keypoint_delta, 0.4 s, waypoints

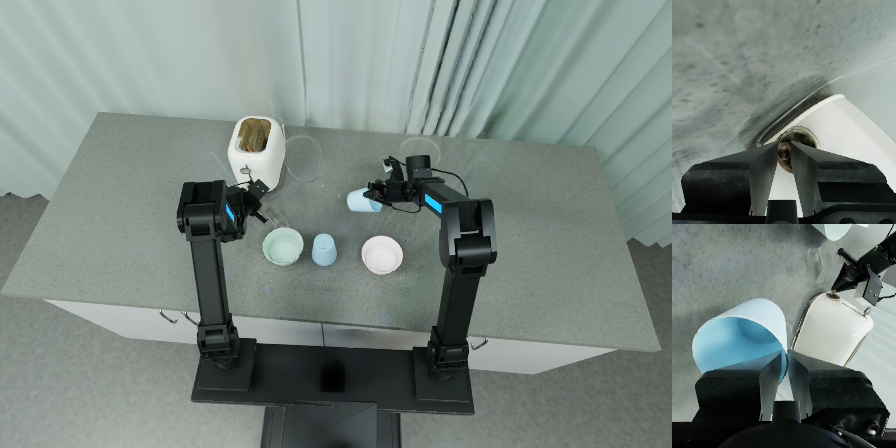R 92 905 601, -71 61 34, -69 -71 -16, 4. L -273 1034 688, 11 54 83, -71 -54 45, 11. Camera 1072, 0 87 49, 100 0 0

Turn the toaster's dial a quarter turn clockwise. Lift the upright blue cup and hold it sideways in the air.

R490517486461427524477427524 L532493506452517484429512493
